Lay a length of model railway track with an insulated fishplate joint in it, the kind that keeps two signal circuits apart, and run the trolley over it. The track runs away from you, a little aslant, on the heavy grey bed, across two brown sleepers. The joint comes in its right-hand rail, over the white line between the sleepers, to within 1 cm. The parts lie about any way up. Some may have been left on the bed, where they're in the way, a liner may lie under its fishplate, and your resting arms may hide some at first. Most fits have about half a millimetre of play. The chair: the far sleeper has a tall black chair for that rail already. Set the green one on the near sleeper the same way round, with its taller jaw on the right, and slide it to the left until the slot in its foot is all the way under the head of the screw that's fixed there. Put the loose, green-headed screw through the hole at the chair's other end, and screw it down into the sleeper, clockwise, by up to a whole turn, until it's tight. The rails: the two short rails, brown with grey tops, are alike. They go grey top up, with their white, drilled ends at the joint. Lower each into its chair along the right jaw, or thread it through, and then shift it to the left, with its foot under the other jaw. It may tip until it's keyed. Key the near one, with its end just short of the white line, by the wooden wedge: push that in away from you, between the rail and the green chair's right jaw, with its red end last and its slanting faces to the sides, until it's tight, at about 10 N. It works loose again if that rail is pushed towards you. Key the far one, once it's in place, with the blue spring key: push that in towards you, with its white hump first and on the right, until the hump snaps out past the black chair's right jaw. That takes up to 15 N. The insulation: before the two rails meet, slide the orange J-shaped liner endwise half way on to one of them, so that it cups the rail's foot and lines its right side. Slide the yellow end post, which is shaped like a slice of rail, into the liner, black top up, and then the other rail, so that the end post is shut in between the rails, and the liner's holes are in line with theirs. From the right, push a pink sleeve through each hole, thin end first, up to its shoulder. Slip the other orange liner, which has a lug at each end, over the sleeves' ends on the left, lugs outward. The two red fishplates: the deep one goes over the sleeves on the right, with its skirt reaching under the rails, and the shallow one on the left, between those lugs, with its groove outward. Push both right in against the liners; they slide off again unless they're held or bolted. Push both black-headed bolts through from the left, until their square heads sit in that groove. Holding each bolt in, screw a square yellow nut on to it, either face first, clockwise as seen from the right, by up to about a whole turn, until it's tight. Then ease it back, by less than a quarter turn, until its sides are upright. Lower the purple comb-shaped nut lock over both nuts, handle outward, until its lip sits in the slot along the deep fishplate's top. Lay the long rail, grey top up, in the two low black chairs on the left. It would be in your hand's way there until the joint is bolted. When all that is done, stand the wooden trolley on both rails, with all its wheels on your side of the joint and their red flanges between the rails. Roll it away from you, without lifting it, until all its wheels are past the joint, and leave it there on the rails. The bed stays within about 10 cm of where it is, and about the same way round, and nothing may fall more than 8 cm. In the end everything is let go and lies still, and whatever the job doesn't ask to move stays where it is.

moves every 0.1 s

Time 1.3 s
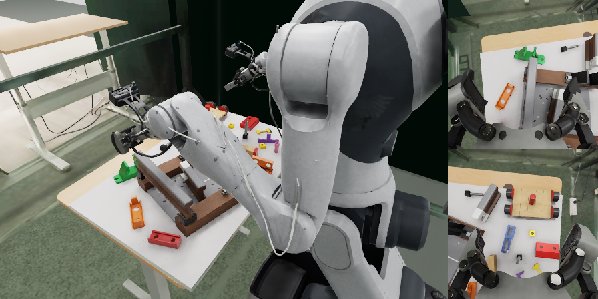C536 R506619520428560535544500590121e613613462 L439614421440557556567497574121e535608344

R508504494497500494500 L508507493495500495500
R517507487494500488500 L517513486490500490500
R518505485494499487500 L518511485489500490500
R517505486495499488500 L518511486490500490500
